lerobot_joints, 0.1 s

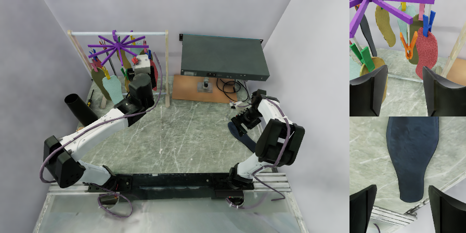R joints -18 94 66 -59 -5 -53, 258 -405 84, 9 6 -99, 57 -82 0, 73. L joints -42 83 72 10 -54 0, 399 133 359, 98 21 -1, 21 -98 -1, 49. Camera -123 6 856, 52 -3 -85, -2 -100 2
{"right_j1.pos": -18.0, "right_j2.pos": 93.7, "right_j3.pos": 66.2, "right_j4.pos": -59.1, "right_j5.pos": -4.6, "right_j6.pos": -52.5, "right_grip.pos": 86, "left_j1.pos": -41.9, "left_j2.pos": 82.6, "left_j3.pos": 71.8, "left_j4.pos": 9.7, "left_j5.pos": -53.8, "left_j6.pos": -0.1, "left_grip.pos": 57}

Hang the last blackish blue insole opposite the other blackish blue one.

{"right_j1.pos": -19.8, "right_j2.pos": 96.5, "right_j3.pos": 66.2, "right_j4.pos": -60.4, "right_j5.pos": -1.9, "right_j6.pos": -54.5, "right_grip.pos": 86, "left_j1.pos": -41.9, "left_j2.pos": 82.6, "left_j3.pos": 71.8, "left_j4.pos": 9.7, "left_j5.pos": -53.8, "left_j6.pos": -0.1, "left_grip.pos": 58}
